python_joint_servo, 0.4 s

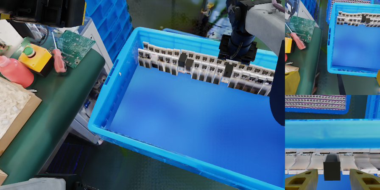R joints 19 158 131 -53 4 23, 523 -64 121, 18 -1 -98, -8 -100 0, 37. L joints 14 78 98 -82 6 11, 280 281 501, 47 1 -88, 2 -100 0, 94. Camera 56 14 745, 40 25 -88, 28 -95 -14
right.servo_j([0.327, 2.753, 2.279, -0.931, 0.071, 0.408])
right.gripper.move(0.037)
left.servo_j([0.237, 1.359, 1.710, -1.437, 0.102, 0.189])
left.gripper.move(0.094)

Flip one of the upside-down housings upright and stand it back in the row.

right.servo_j([0.323, 2.768, 2.264, -0.912, 0.042, 0.400])
